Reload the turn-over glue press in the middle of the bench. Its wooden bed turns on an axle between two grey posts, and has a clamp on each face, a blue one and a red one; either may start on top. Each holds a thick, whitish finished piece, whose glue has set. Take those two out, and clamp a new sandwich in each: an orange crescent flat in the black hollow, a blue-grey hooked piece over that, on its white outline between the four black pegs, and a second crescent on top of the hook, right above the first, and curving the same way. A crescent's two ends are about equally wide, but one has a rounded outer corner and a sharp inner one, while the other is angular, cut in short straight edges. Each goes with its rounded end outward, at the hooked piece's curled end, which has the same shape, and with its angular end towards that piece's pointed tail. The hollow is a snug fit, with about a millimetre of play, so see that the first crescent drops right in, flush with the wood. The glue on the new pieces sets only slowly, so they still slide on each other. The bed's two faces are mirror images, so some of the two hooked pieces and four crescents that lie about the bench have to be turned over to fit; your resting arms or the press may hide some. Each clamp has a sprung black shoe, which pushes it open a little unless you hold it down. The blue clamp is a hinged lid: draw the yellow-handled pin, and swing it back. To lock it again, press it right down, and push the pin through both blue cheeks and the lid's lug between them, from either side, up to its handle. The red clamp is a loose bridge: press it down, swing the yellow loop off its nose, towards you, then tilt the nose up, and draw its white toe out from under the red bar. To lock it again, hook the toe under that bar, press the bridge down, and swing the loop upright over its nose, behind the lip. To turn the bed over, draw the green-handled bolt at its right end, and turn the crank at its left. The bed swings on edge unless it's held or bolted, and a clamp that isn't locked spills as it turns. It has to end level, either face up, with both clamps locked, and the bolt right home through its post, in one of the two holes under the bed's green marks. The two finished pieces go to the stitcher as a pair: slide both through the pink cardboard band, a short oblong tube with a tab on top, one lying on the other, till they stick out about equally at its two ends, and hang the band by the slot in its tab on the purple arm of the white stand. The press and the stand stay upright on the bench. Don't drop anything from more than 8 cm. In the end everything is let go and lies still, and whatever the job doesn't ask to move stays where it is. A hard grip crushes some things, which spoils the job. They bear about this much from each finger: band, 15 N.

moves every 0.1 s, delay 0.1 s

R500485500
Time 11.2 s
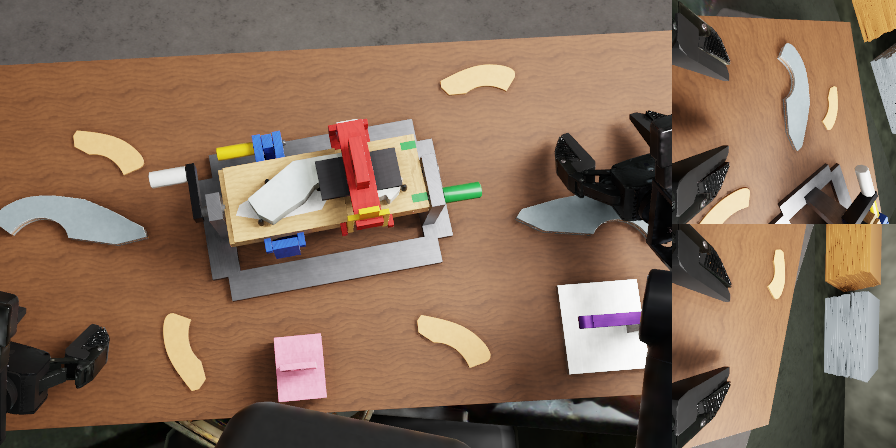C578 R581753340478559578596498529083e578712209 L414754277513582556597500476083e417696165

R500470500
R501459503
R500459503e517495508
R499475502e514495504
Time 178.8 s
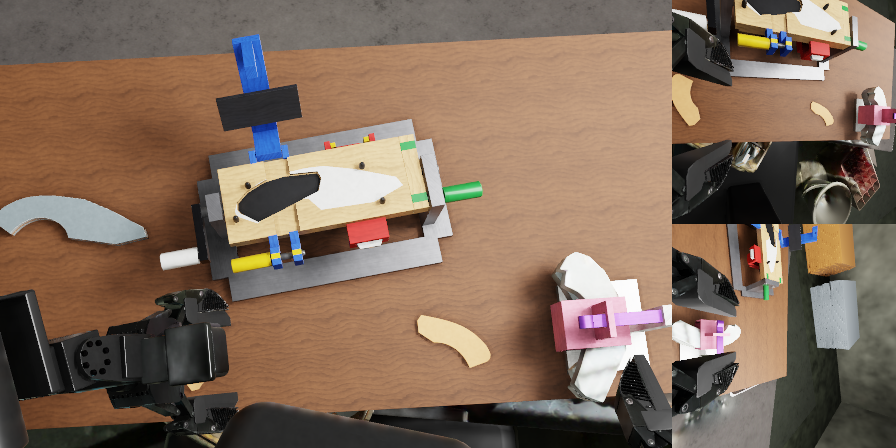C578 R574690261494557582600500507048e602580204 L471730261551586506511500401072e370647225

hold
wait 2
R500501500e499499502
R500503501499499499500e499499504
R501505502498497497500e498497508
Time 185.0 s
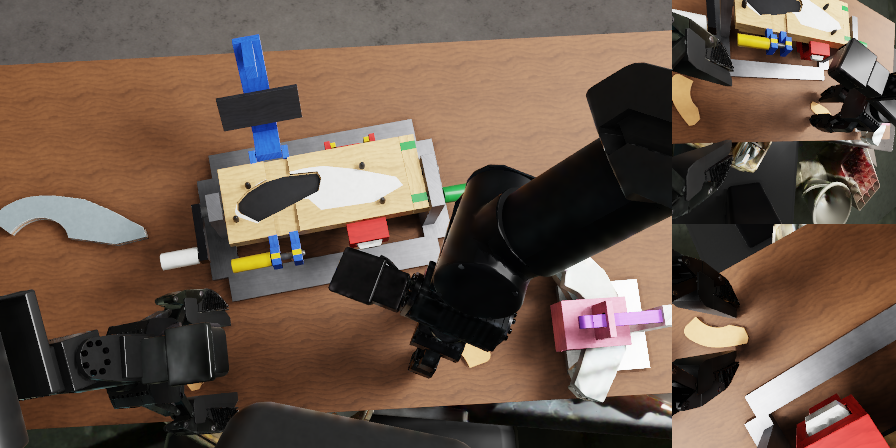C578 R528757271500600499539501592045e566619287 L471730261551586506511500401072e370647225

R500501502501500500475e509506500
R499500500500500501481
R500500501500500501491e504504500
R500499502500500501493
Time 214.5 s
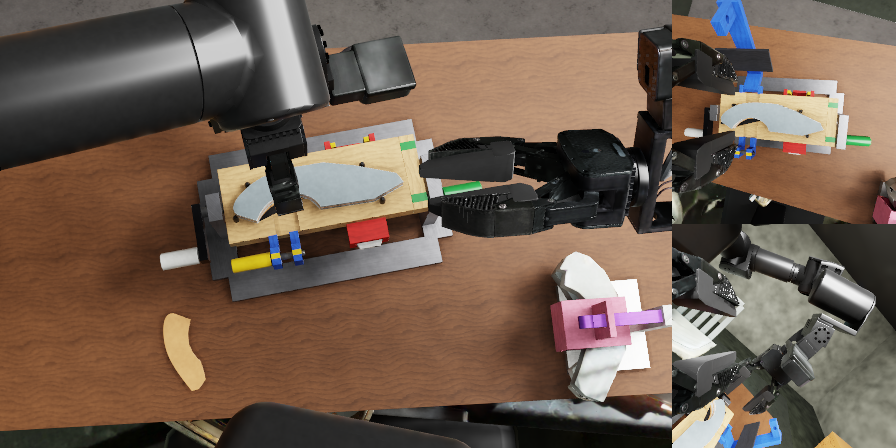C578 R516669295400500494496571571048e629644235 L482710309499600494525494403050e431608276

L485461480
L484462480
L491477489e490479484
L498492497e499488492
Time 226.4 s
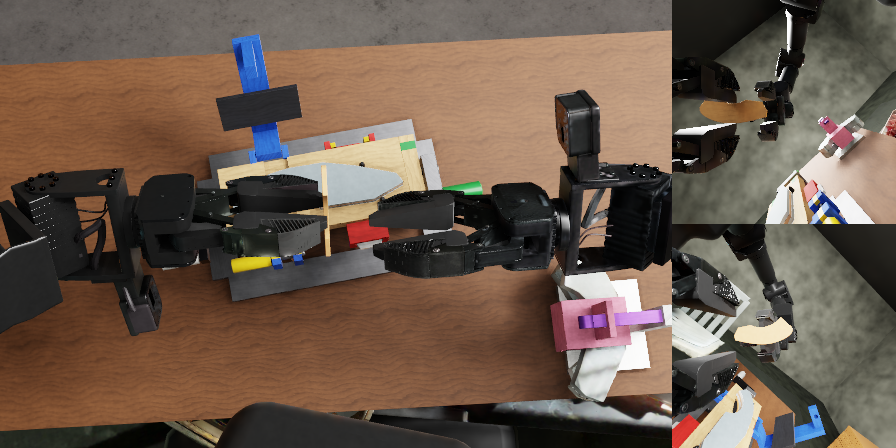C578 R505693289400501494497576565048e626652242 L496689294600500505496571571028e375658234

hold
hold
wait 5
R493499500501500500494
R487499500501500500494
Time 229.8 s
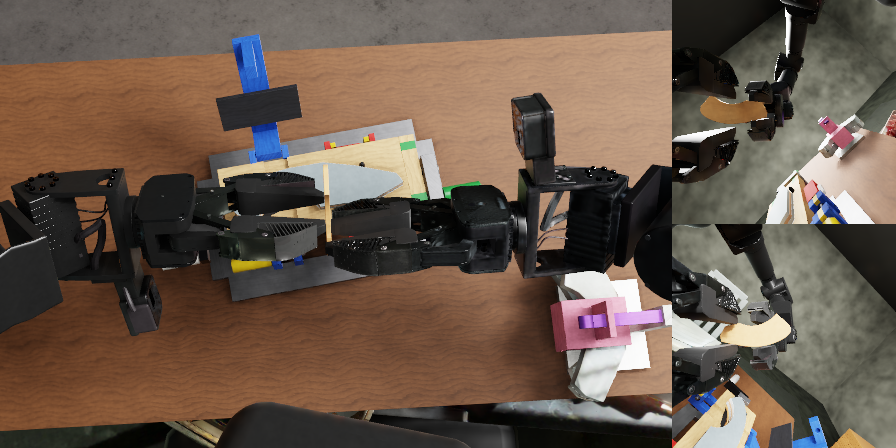C578 R495693288400501494497575566027e623655247 L496689294600500505497571571040e375657234

hold
L495497500500500500510
L489495499500500500510
L486494499500500500508
L487493499
L487493499
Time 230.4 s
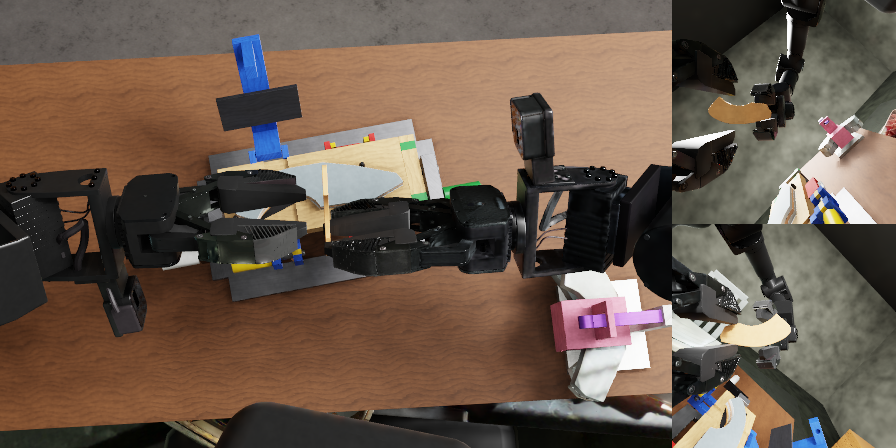C578 R495692288400501494497575566027e623655248 L492687294600500505496571570049e373656232

L487493499
L492495499
L486482499
L477468498
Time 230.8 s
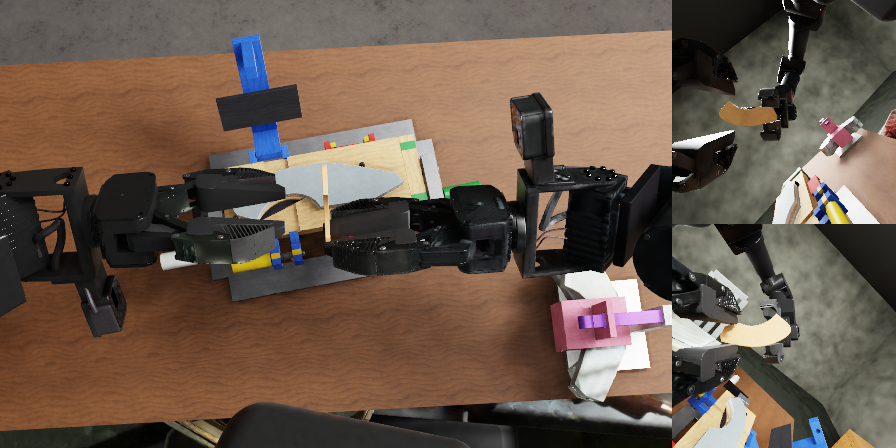C578 R495692288400501494497575566027e623655248 L487685293600500505496571570050e372653228

L472460500
L473460499
L484476500
L495491500
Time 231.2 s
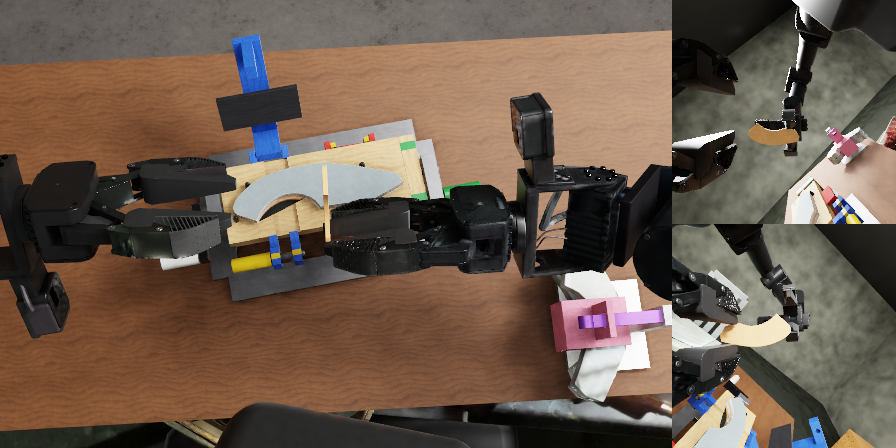C578 R495692288400501494497575566027e623655248 L477671293600500505496571570050e369646221

hold
hold
L490498490e498495487
L469495469e495483459
L456494453e497474438
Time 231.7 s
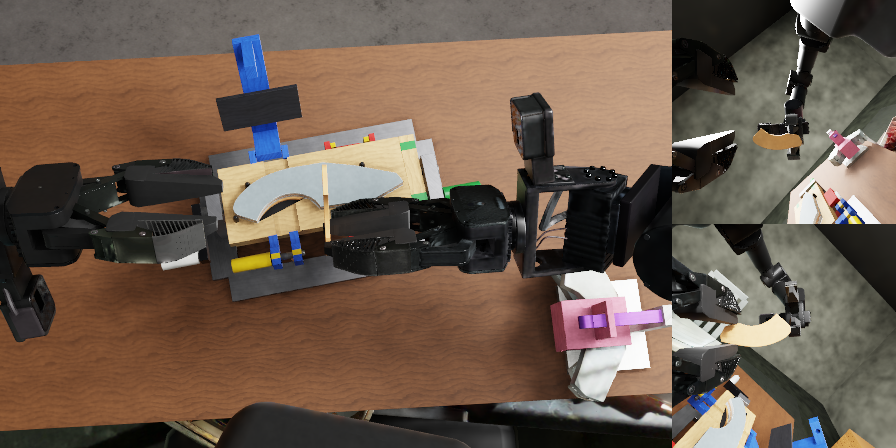C578 R495692288400501494497575566027e623655248 L472669289600499505497571571050e369644217

L466495460e501476447
L486498481e502488476
L498500495
hold
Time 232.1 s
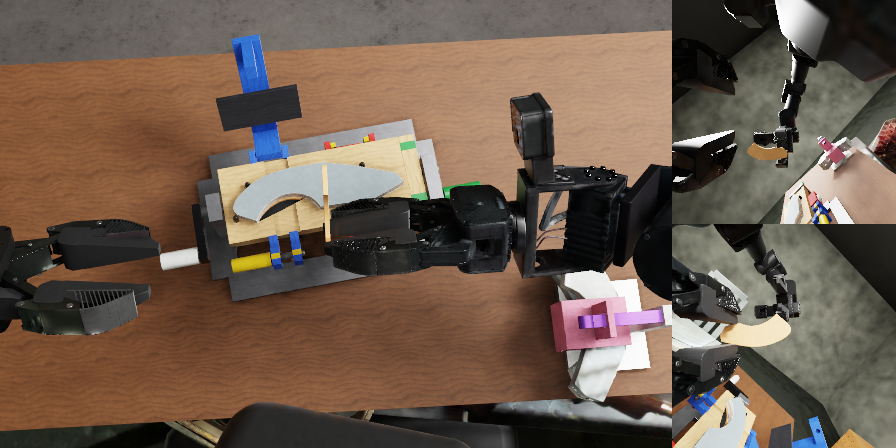C578 R495692288400501494497575566027e623655248 L462667277600500505496571570050e368637201

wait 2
R496485510
R492470520
R490461526
R491463526
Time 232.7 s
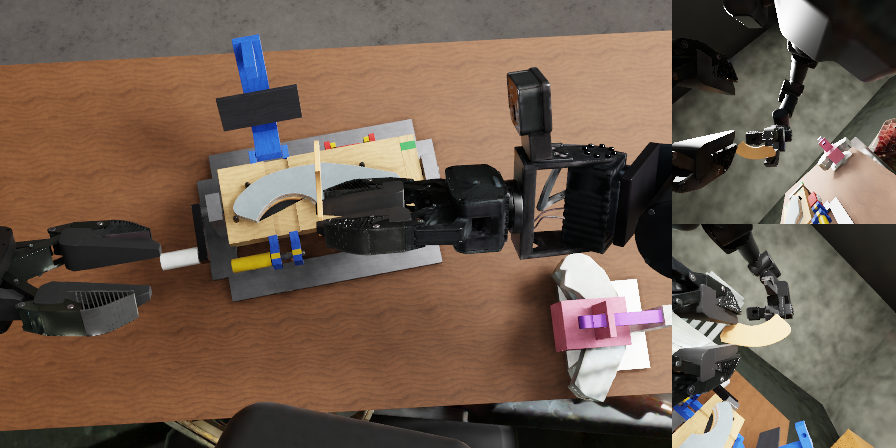C578 R493685294400501494497576565027e622653250 L462667277600500505496571571050e368637201

R495478516
R499493506
hold
hold
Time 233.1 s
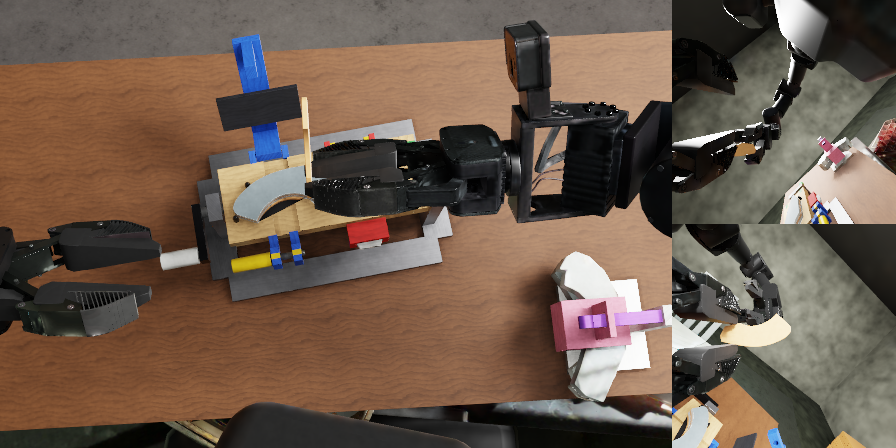C578 R491677299400501494497575566027e620651254 L462667277600500505496571571050e368637201

hold
R498502497501498499500e498500503
R493508492505493496500e493499511
R487515486510486491500e486498521
R486522485513482486500e479495529
R489527491516480483500e474490533
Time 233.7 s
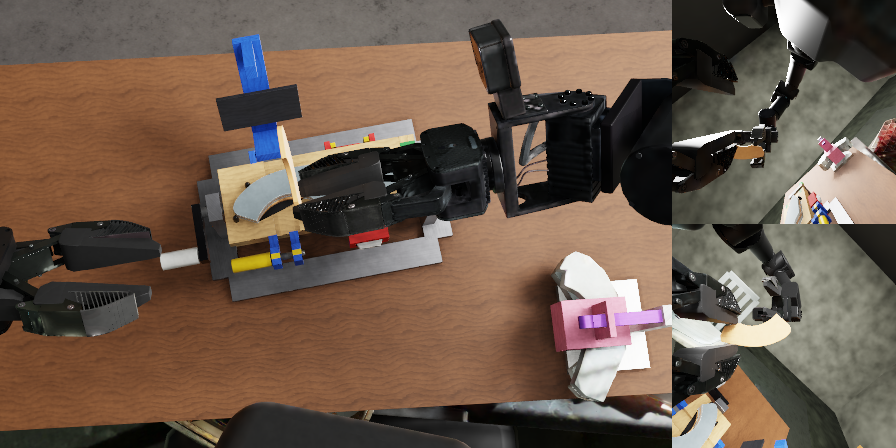C578 R488683294403512480494569572027e615650260 L462667277600500505496571571050e368637201

R494532501519480479500e469486536
R499534512519482476500e465482535
R504528523519486476500e464478531
R507520531518490477500e466477526
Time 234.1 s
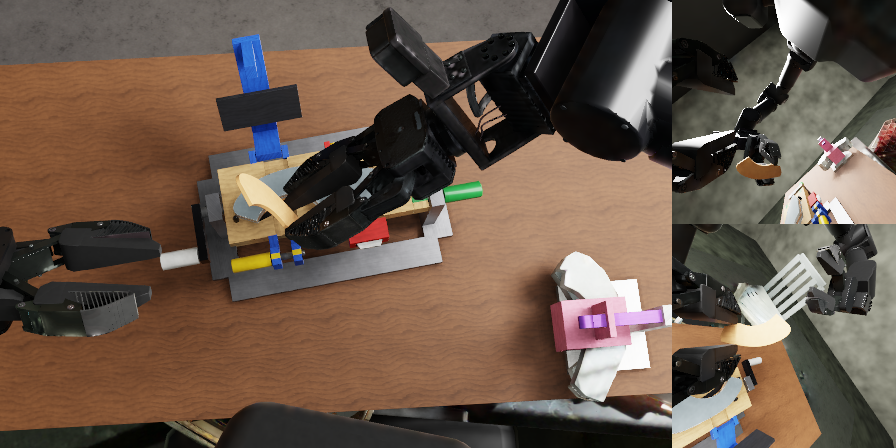C578 R486698295421549463491550586027e603645274 L462667277600500505496571571050e368637201

R508513533515493480500e469478520
R507505529512495485500e475482514
R505501519507498491500e485489508
R502499507502500497500e495495503
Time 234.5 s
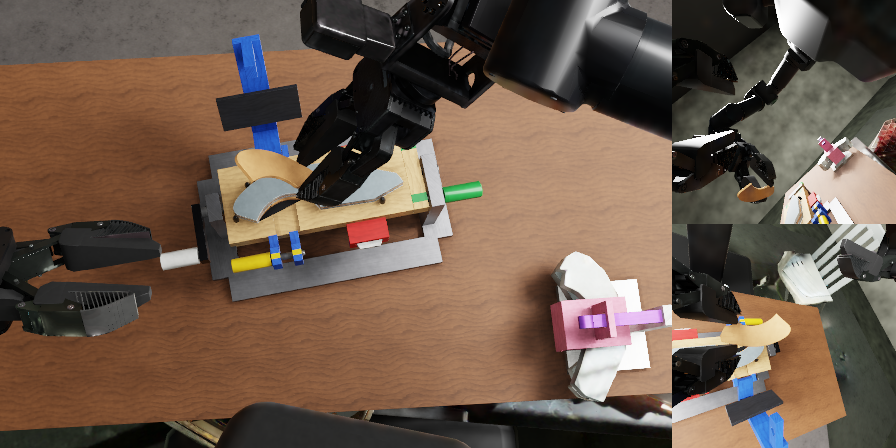C578 R489703307441574469493534594027e591637282 L462667277600500505496571571050e368637201

hold
hold
hold
hold
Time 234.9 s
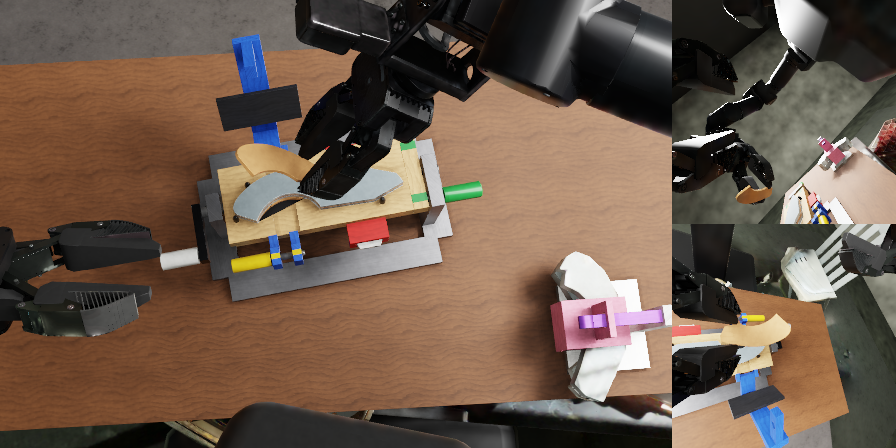C578 R489703308442576470494533594027e589636282 L462667277600500505496571571050e368637201

R500504499501498497500e495499502
R500517496504494491500e483498508
R499529493507489483500e468496513
R500535494510486477500e454494516
R500532500514485475500e447493515
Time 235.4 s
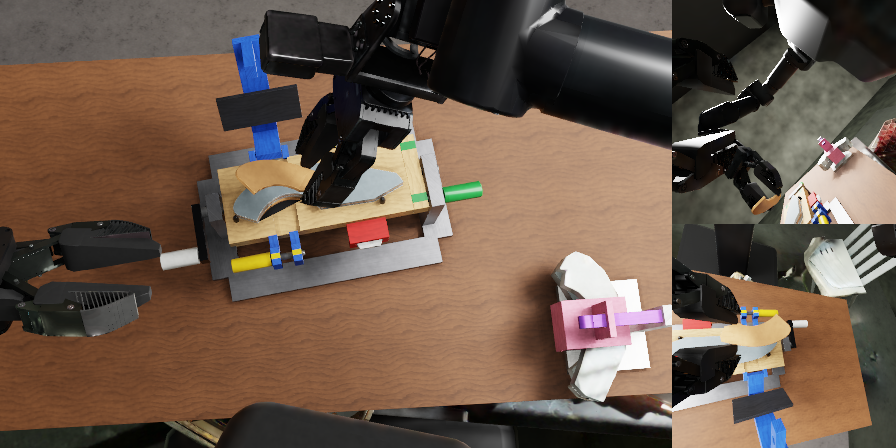C578 R490712307460587471489527596027e581635286 L462667277600500505496571571050e368637201

R500525506517486475500e446493510
R497516509517488479500e449493506
R495508509514491484500e459494502
R497503507509495490500e474497500
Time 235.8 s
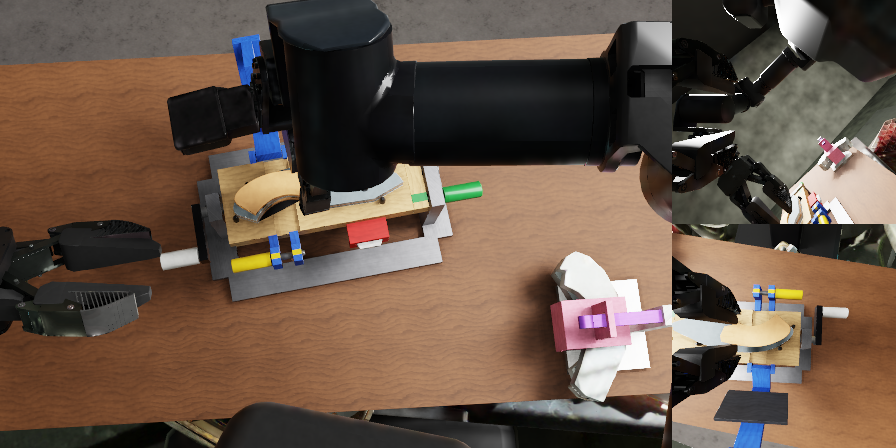C578 R489721310495599489477509597027e560633290 L462667277600500505496571571050e368637201

R499501502504498496500e490499500
hold
hold
hold
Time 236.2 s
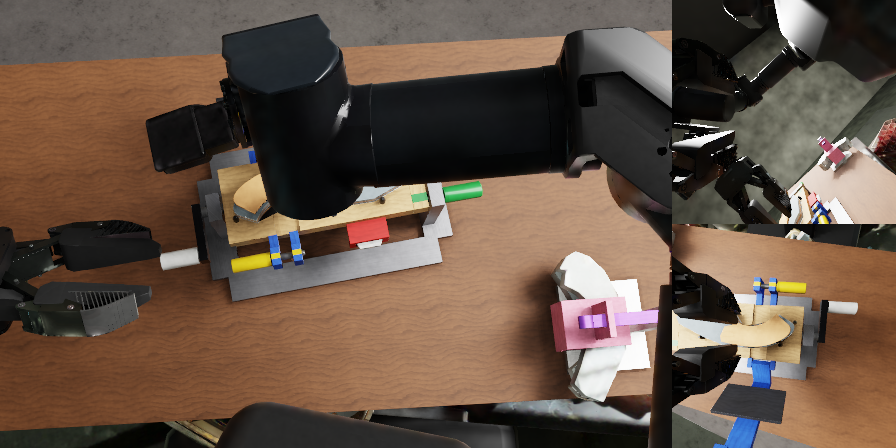C578 R489722311501600495474505597027e555632290 L462667277600500505496571571050e368637201

hold
R500503501
R500506501
R499507501
R499508500
R500507500501500500500
R500506500
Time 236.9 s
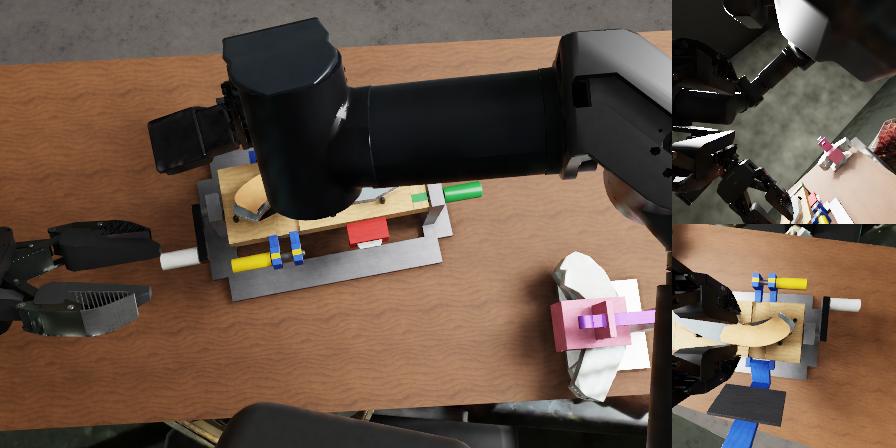C578 R489724312501600496474504597027e554633290 L462667277600500505496571571050e368637201

R499504499500499500514
R499502500500499500511
R500501500500500500508
hold
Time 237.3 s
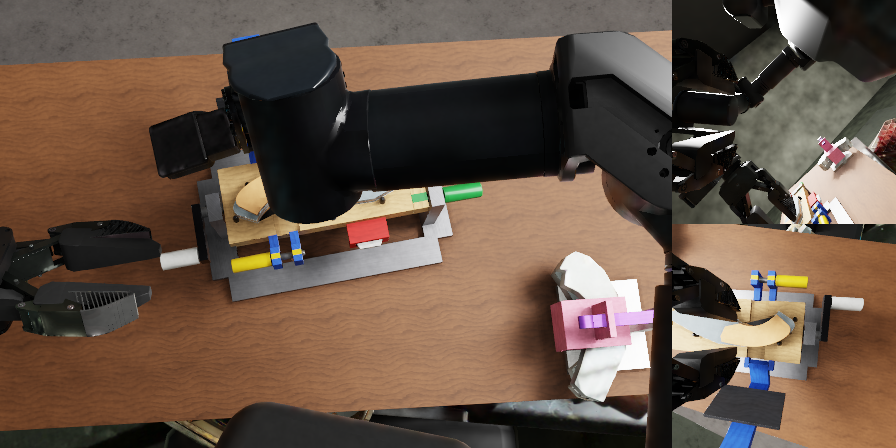C578 R489725312501600496474504596036e554634290 L462667277600500505496571571050e368637201

hold
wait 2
R499493500
R499486500
R500474500500500500506
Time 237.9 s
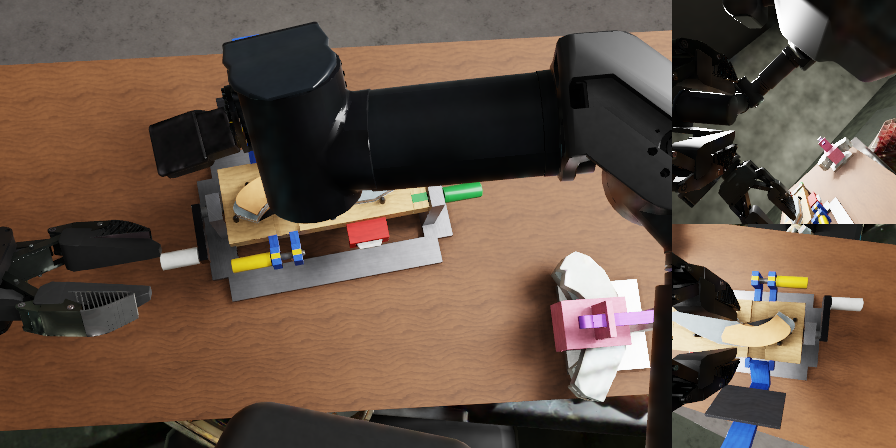C578 R489724312501600496474504597037e554633290 L462667277600500505496571571050e368637201

R500466500500500500506
R500460502501500500510
R500459501501500500508e501467493
R500475501501500500506e500478495
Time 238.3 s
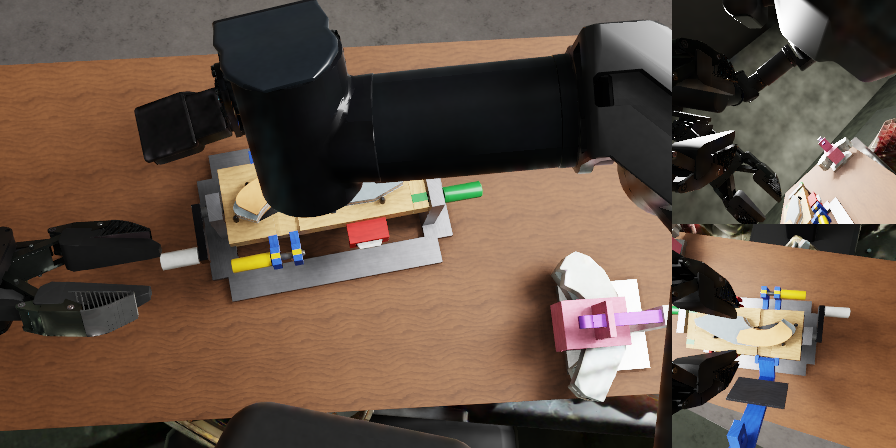C578 R489710311502600496474505596045e555625289 L462667277600500505496571571050e368637201

R501491503
hold
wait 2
R497485510
R492470521
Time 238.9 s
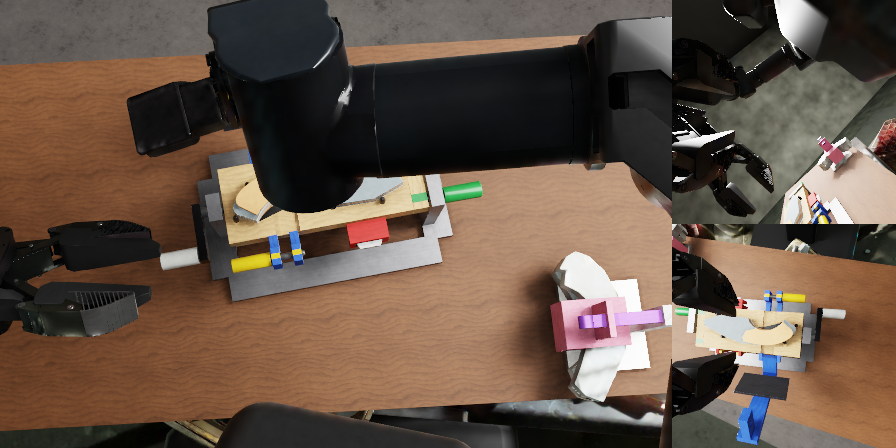C578 R488705312502600496474504596049e554620287 L462667277600500505496571571050e368637201

R488462529
R489463528
R493478518
R498492508
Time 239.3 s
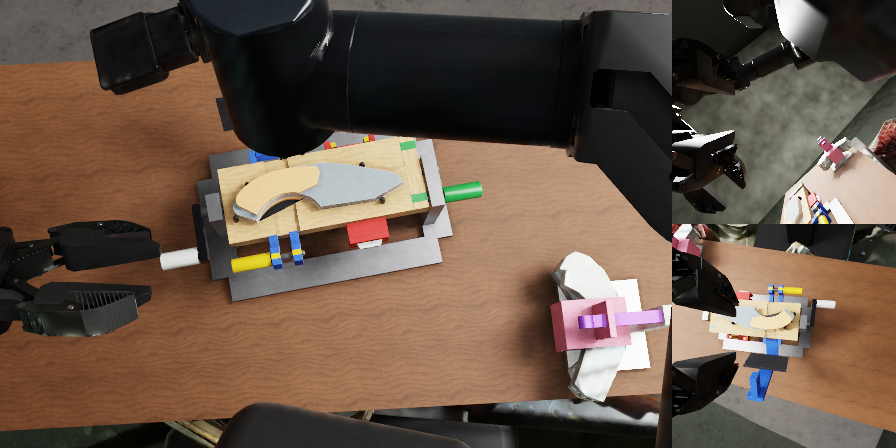C578 R484692321502600496474504596049e549613285 L462667277600500505496571571050e368637201

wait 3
R499500500e500500500
R495500503500497501500e500502501
R490499507502494503500e501503501
R486500509503492504500e501505502
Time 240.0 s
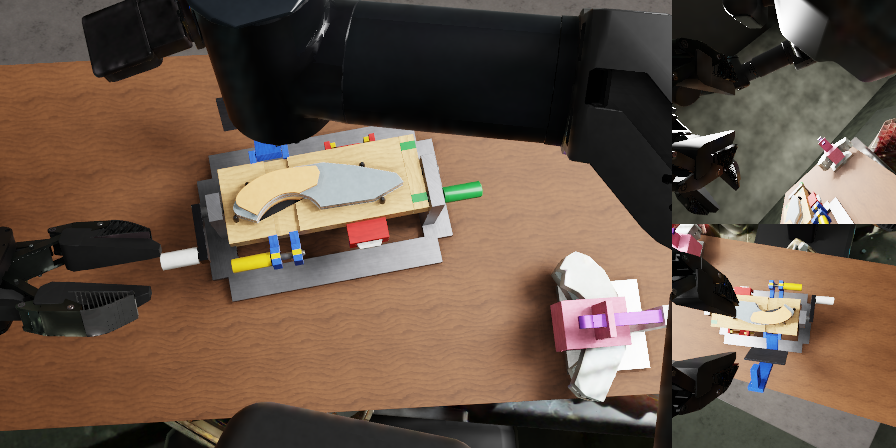C578 R483691323501600498471503596049e548612285 L462667277600500505496571571050e368637201

R483498512503489505500e501506503
R481498514504487505500e502508503
R479497515505486505500e502509503
R478498513505483506500e502510504
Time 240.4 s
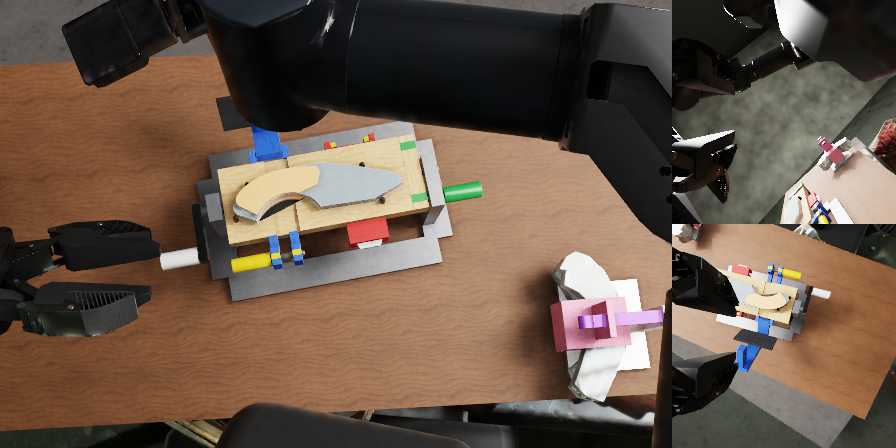C578 R475690328495600504455494589049e549615285 L462667277600500505496571571050e368637201

R478497514505482505500e502511504
R480497514506481504500e501512504
R481498512507480503500e502512504
R484500510507479502500e502513504
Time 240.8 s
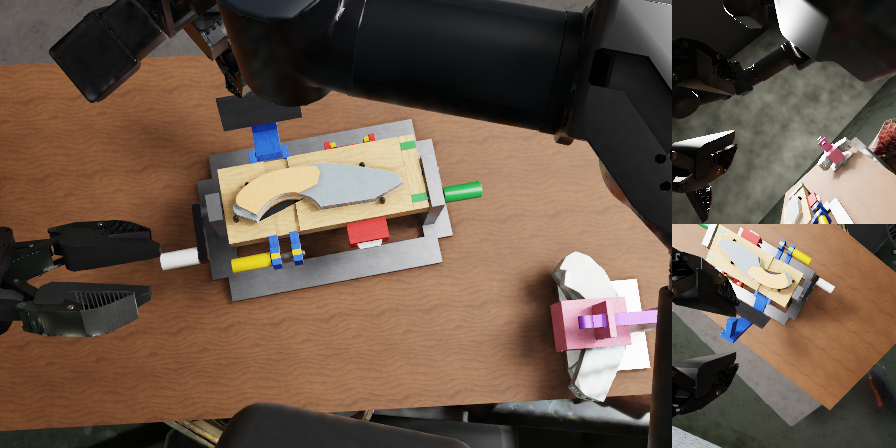C578 R466689334487599511432483572049e549619287 L462667277600500505496571571050e368637201

R488502510507479501500e503514504
R493504509507479499500e503514503
R496505507507479498500e502514503
R500507507507480497500e502514503
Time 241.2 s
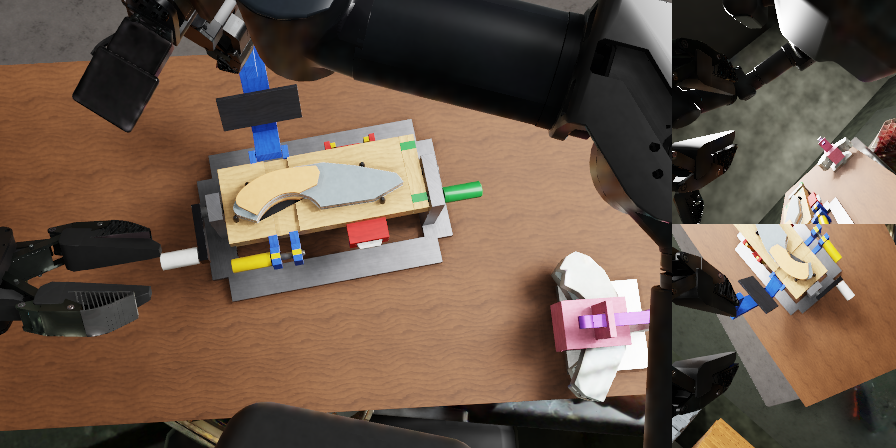C578 R462689338483597517413477544049e549624288 L462667277600500505496571571050e368637201

R504510506506481495500e502513503
R508512506506482494500e502513502
R510513505506483494500e502513502
R512514504505484493500e502512502
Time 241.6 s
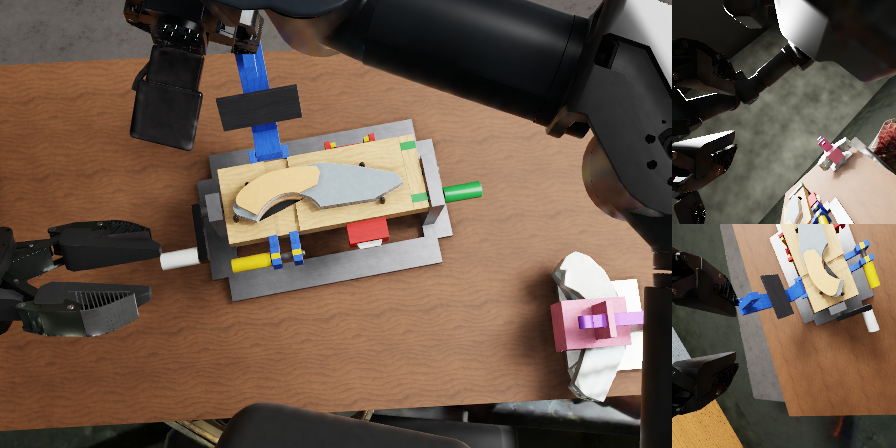C578 R464693341485596523403482514049e550629289 L462667277600500505496571571050e368637201

R514514505504485493500e501511501
R515514504503487493500e501510501
R515513504503489493500e501509501
R514511504503491494500e501508501
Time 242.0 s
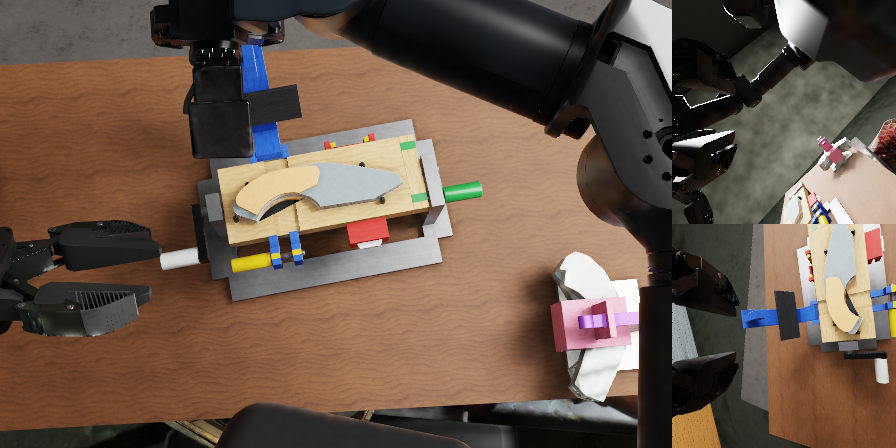C578 R469699343491596527401493492049e551633290 L462667277600500505496571571050e368637201

R512509503502493495500e502507501
R509507502501495496500e501505500
R505504501e501503500
R501502500e501501500
